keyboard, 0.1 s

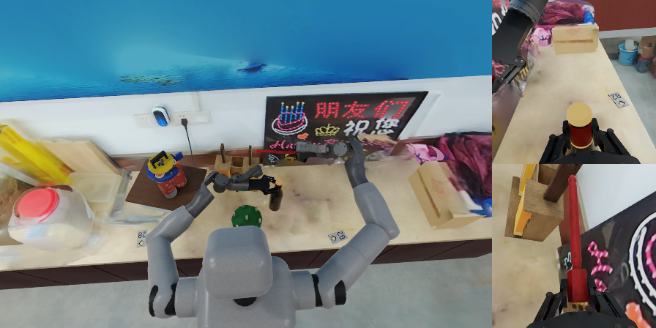R 208 973 703, -68 61 41, 7 -50 86, 24. L 123 987 537, 97 23 9, 9 -1 -100, 26. Camera 1249, -2 83 55, 100 2 0

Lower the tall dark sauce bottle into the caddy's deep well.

R> x24 L> a15 r12 w8 q4 x26
